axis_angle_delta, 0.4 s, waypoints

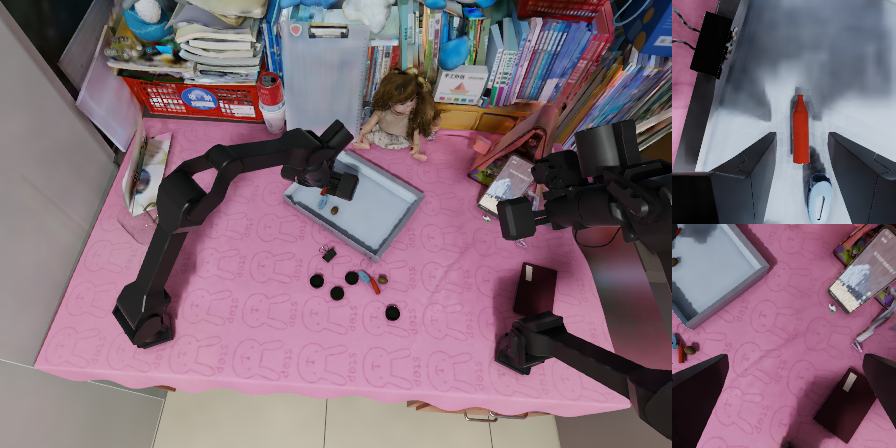R 183 -322 282, 47 16 -87, 31 -95 -1, 86. L 392 51 30, 33 -11 -94, -31 -95 0, 32. Camera -183 -1 830, 50 1 -87, 6 -100 2

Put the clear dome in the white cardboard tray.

right position: 0.0 0.0 0.1; rotation: -0.77 0.29 -0.57 0.1
left position: 0.0 0.0 1.8; rotation: -0.22 -0.42 0.88 0.5; gripper: 4.5
